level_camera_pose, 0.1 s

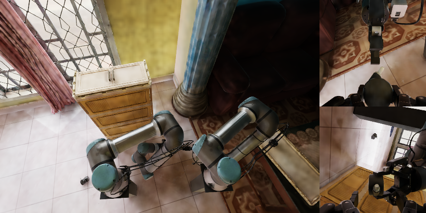R 156 1286 402, -96 25 12, -28 -91 -29, 67. L 85 1300 406, 70 69 20, -4 31 -95, 50. Camera 1628, 0 84 54, 100 0 0
R539821350404525512472409471067 L521825351570569520496531405050

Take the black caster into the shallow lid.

R538822350404525512472408471067 L521825352569569521497531405010
